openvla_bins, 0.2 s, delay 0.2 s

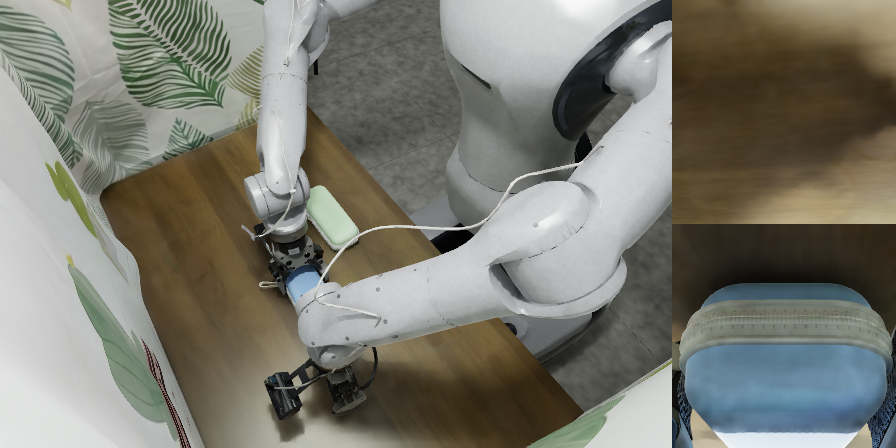R -70 124 960, 12 75 65, 89 -38 27, 83. L -5 283 851, 0 58 82, -46 -73 51, 121. Camera 873, -1 -57 -82

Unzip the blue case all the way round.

128 128 128 128 128 128 127 120 126 129 128 128 128 255
